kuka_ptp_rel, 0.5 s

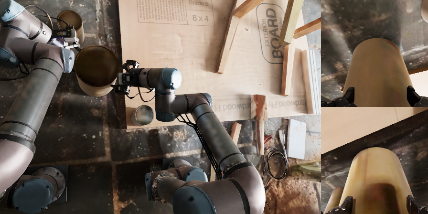R joints 95 -87 129 -150 -55 -58, 454 20 155, 22 60 -77, -94 35 1, 88. L joints 79 -74 105 -114 -129 102, 511 172 158, -21 -60 -77, 94 -34 1, 88. Camera 185 97 1118, 14 -27 -95, -3 -96 27

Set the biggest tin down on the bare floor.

R: PTP_REL {A1 -0.10, A2 0.44, A3 0.21, A4 -0.59, A5 0.03, A6 -0.12}
L: PTP_REL {A1 0.01, A2 0.20, A3 0.29, A4 -0.47, A5 0.00, A6 0.01}
